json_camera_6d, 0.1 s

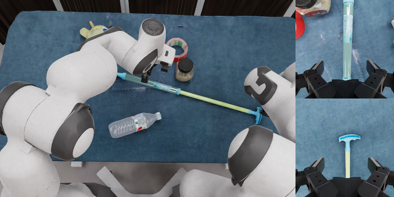R 460 13 1093, -2 31 95, -30 90 -30, 85. L 3 -115 1151, -4 31 95, -26 91 -31, 85. Camera 1173, 0 -34 -94
{"right": {"position": [0.460, 0.013, 1.093], "rotation": [0.953, 0.293, -0.078, -0.302, 0.905, -0.301], "gripper": 0.085}, "left": {"position": [0.003, -0.115, 1.151], "rotation": [0.963, 0.264, -0.045, -0.265, 0.913, -0.312], "gripper": 0.085}}

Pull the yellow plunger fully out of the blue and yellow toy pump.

{"right": {"position": [0.459, 0.017, 1.097], "rotation": [0.957, 0.274, -0.099, -0.291, 0.898, -0.329], "gripper": 0.085}, "left": {"position": [0.012, -0.107, 1.144], "rotation": [0.957, 0.273, -0.095, -0.289, 0.898, -0.332], "gripper": 0.085}}
